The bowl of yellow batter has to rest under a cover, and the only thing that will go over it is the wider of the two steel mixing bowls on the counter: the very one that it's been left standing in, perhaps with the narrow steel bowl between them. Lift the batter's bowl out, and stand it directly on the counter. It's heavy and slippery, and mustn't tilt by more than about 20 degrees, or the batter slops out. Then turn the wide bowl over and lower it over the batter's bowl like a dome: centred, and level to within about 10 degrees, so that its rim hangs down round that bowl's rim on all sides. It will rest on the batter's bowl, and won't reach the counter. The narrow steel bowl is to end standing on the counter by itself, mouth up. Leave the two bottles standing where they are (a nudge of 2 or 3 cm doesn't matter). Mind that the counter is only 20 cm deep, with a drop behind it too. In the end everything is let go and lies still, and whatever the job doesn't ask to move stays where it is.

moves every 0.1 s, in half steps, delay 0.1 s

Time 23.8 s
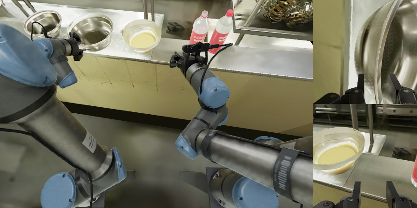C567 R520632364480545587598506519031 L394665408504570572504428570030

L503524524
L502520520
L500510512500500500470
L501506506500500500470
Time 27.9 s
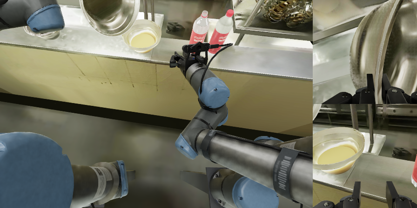C567 R520632364480545587598506519031 L431587404504565576588534466010

L601514476551550576490
L600524479554544571490
L592546480559530562490
L580554482558524556490
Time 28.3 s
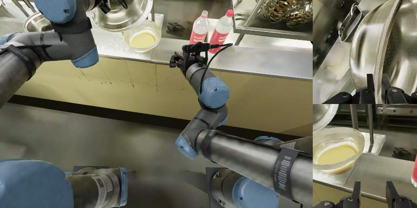C567 R520632364480545587598506519031 L449589400505540592548579463010

L570570484559512544490
L562576486560508537490
L555592487563502529490
L548600487564502526490
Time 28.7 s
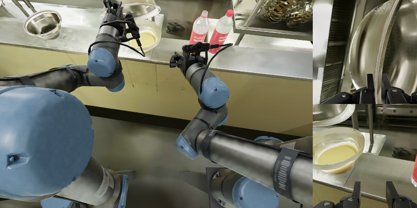C567 R520632364480545587598506519031 L462602397507505600521598494010

L542618488567498520490
L537630491572496517490
L527644493571496509490
L519646492566496505490
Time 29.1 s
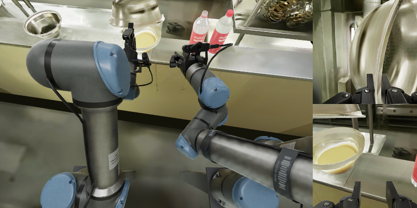C567 R520632364480545587598506519031 L469624395507463593509593536010

L511628494551498502490
L507608495543496502490
L504570497529498501490
L502546498520498500490
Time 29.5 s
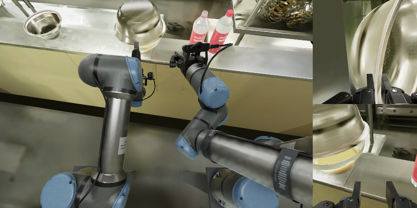C567 R520632364480545587598506519031 L471648394506433574506575566010

L502518498508500500490
L502506500
hold
hold
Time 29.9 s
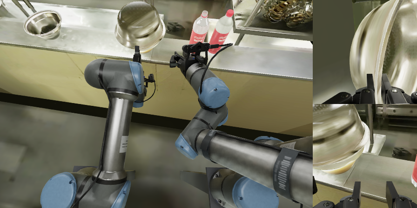C567 R520632364480545587598506519031 L471650394506431572506572569010

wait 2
L500508502498500500490
L501520506494502499490
L502534510492502500490
L502540512492502500490
L502540510
L502536510
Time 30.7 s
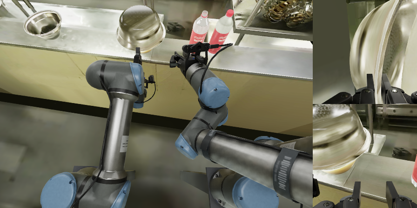C567 R520632364480545587598506519031 L472656396507434575506575566010

L502532508
L502530508
L501528506
L501528506
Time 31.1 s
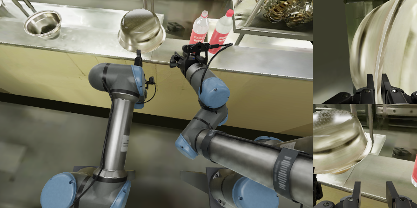C567 R520632364480545587598506519031 L472662398507434575506575565010

L501526504
L500522502
L500512500
L500506500
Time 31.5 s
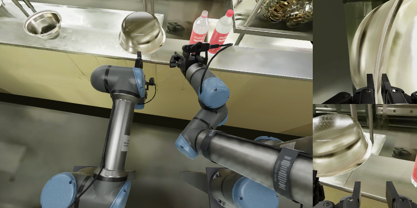C567 R520632364480545587598506519031 L472665398507434575506575565010

hold
hold
L500502500498500500515
L500502500498500500515
